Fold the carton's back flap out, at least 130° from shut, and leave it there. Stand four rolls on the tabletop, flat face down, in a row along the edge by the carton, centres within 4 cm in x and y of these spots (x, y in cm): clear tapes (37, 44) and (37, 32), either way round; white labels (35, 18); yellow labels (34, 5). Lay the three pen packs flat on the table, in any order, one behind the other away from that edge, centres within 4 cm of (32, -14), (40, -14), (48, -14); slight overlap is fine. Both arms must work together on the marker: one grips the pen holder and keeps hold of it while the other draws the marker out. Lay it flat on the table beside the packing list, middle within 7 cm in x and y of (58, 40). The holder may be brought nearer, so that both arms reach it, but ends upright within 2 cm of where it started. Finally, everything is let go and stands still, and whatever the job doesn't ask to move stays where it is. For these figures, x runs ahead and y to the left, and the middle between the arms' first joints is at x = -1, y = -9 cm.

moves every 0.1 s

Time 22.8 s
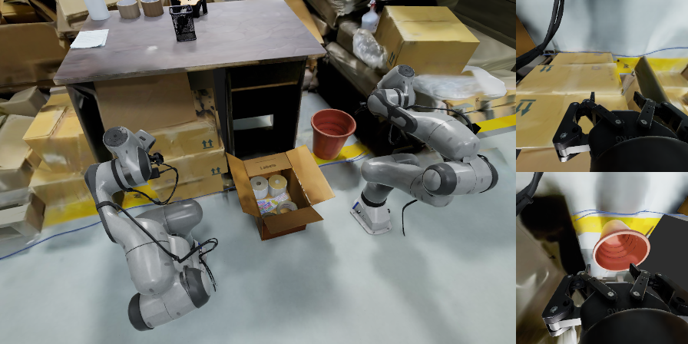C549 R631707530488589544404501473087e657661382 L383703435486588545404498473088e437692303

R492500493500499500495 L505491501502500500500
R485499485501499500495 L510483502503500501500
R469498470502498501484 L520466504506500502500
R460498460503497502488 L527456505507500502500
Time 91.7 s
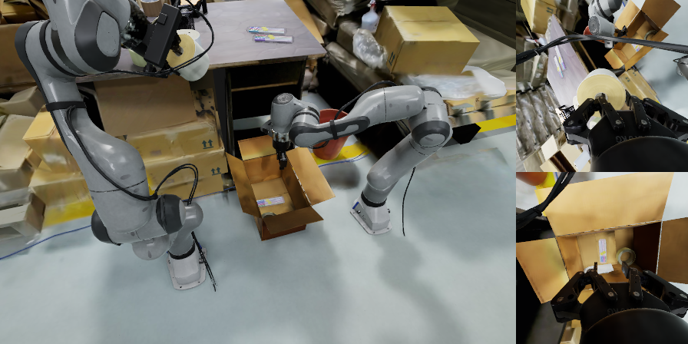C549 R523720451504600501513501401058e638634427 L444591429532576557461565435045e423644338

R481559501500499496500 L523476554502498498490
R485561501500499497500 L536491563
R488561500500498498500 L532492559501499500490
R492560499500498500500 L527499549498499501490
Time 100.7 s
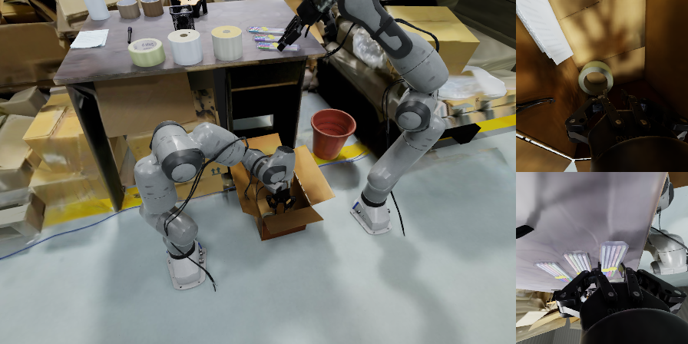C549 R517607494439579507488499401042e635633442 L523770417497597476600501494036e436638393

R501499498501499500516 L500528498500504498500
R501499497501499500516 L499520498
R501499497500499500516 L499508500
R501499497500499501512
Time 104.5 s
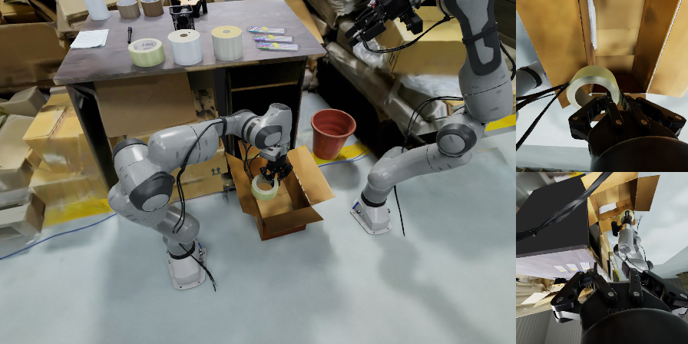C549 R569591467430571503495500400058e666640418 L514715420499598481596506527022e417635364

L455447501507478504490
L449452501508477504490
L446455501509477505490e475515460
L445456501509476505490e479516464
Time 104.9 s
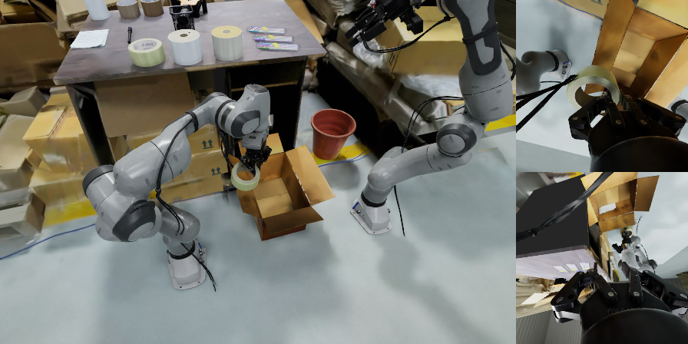C549 R569591467430571503495500400058e666640418 L492694421498600493580506559022e408640346

L447456501508475504490
L447455501508474502490
L447454501509473501490
L447454500509472500490
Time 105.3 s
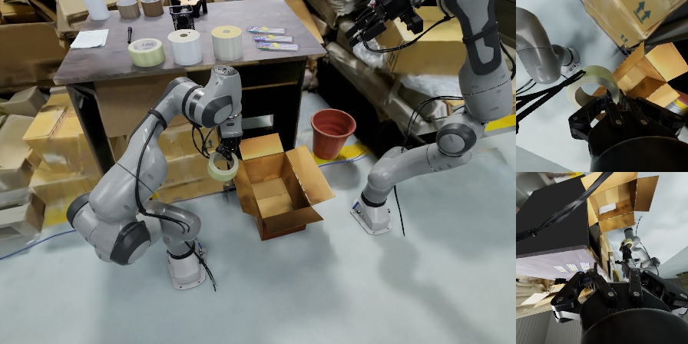C549 R569591467430571503495500400058e666640418 L470674421496600505549498587022e404648332

L448454500509470499490
L449454500509468497490
L449454500509468495490
L451454499510467494490
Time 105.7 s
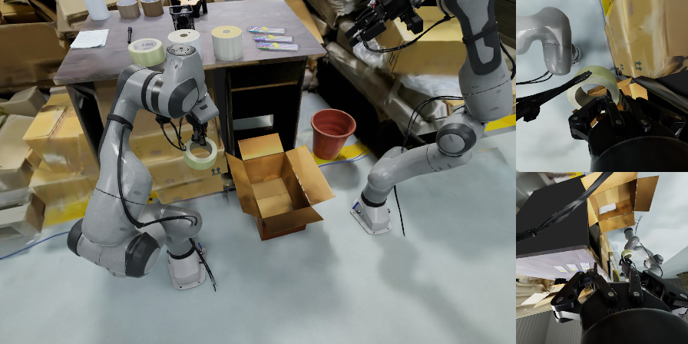C549 R569591467430571503495500400058e666640418 L447655422498599517502483599022e409654324

L453455500510466493490
L456457499510467492490
L457458499510467491490
L458459499510467490490
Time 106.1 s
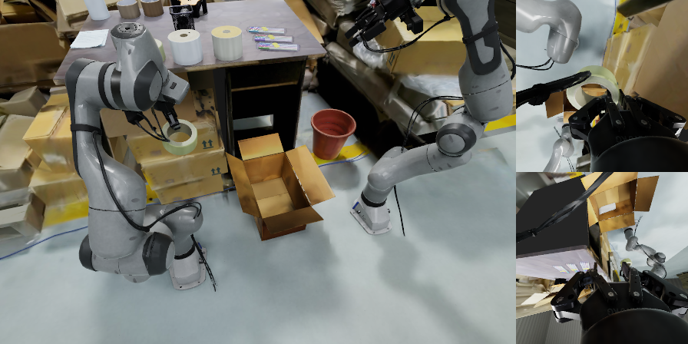C549 R569591467430571503495500400058e666640418 L428636421499595531450472582022e417656322

L460459499510468490490
L460459500510468490490
L460459500510467490490
L460459500510467490490
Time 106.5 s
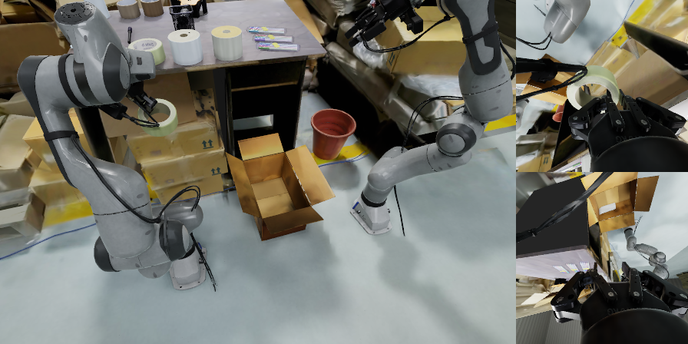C549 R569591467430571503495500400058e666640418 L410619421495589544413474542022e426653326

L460458500510467491490
L460457500510467490490
L460458501510468490490e505482528
L458458503510468490490
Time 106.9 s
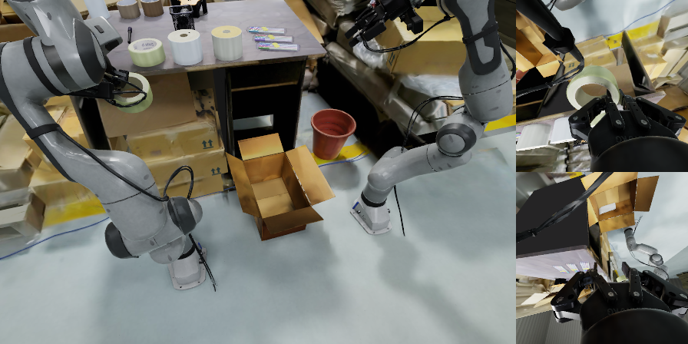C549 R569591467430571503495500400058e666640418 L392602421484584552401487491022e430647337

L457457505510467490490
L457463524508474493490
L458471540506481495490
L463485556503491496490
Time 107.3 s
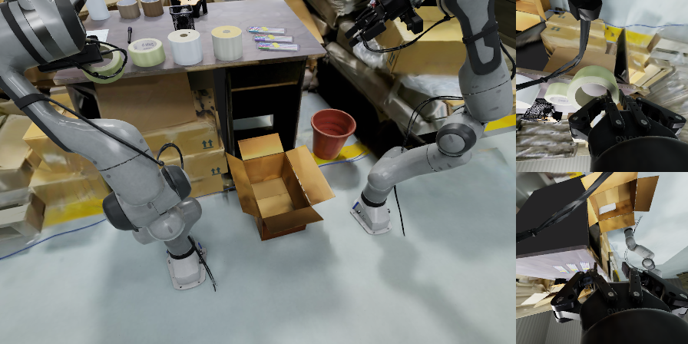C549 R569591467430571503495500400058e666640418 L374589433474581553410500457022e425638354

L469493559500498499490
L476506551496500498490
L479515544493500497490
L486516529493500497490
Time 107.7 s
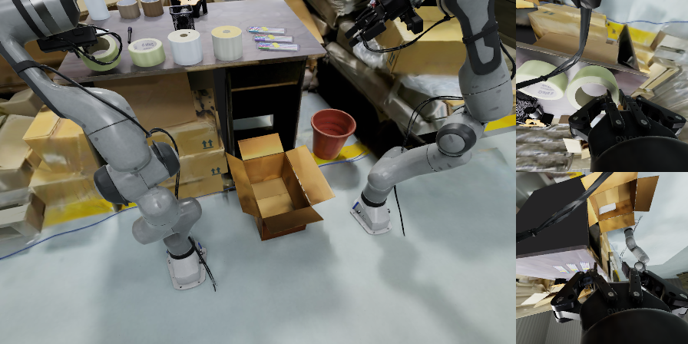C549 R569591467430571503495500400058e666640418 L363594454478585547410500457022e417634369

L490512519496499498490
L496507508
L498506505
L499504503
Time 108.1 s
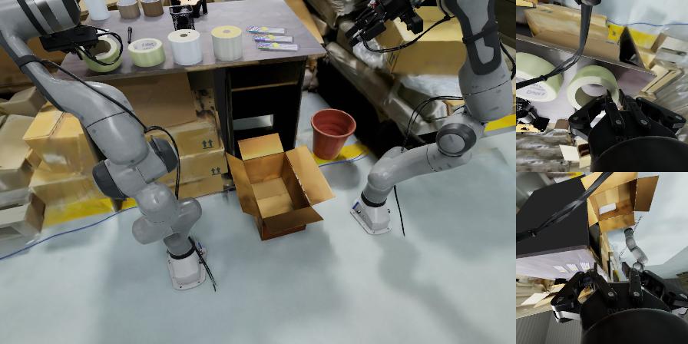C549 R569591467430571503495500400058e666640418 L361598458479587545410501456022e415633372

L500501501
hold
hold
hold
